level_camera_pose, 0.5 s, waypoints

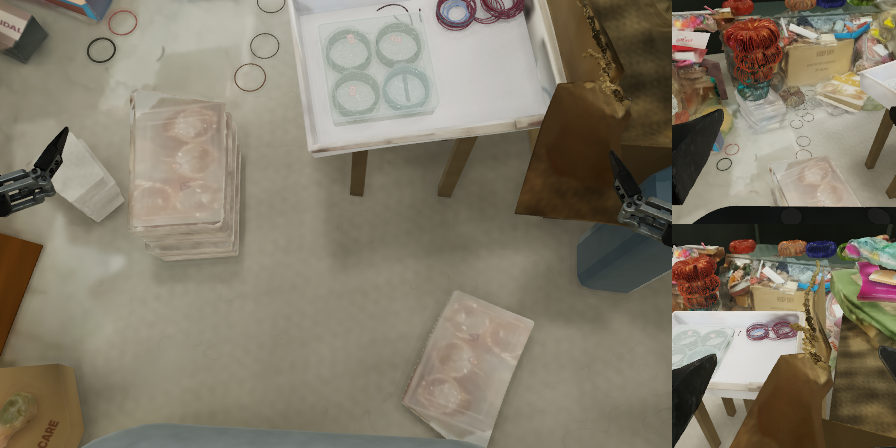R 323 655 298, -24 27 93, 97 -1 25, 101. L -321 659 329, 30 27 91, 95 0 -31, 101. Camera 1197, 0 95 30, 100 0 0
R581664325476527593597499525101 L420665332530527591595500469101

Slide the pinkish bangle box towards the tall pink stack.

R580671318471532590595496532080 L432676328547538580584508447101
